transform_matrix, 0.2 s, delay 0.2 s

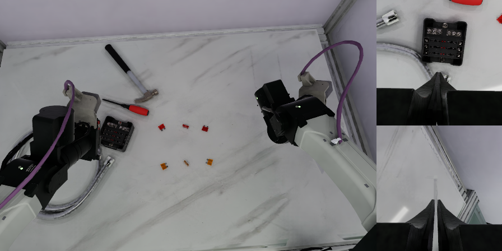R 309 -371 137, 19 -82 -54, -50 -55 67, 5. L 362 199 111, 64 -20 -74, -28 -96 1, 0. Camera 142 -10 763, 34 -4 -94, -8 -100 1
right matrix: 0.843 -0.503 0.192 0.309 -0.142 -0.551 -0.822 -0.371 0.519 0.666 -0.536 0.137; gripper: 0.005
left matrix: 0.715 -0.284 0.639 0.362 -0.206 -0.959 -0.196 0.199 0.668 0.009 -0.744 0.111; gripper: 0.000

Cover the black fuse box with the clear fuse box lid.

right matrix: 0.892 -0.254 0.375 0.322 0.012 -0.815 -0.579 -0.316 0.453 0.521 -0.724 0.129; gripper: 0.000
left matrix: 0.715 -0.285 0.638 0.362 -0.206 -0.958 -0.197 0.199 0.668 0.010 -0.744 0.112
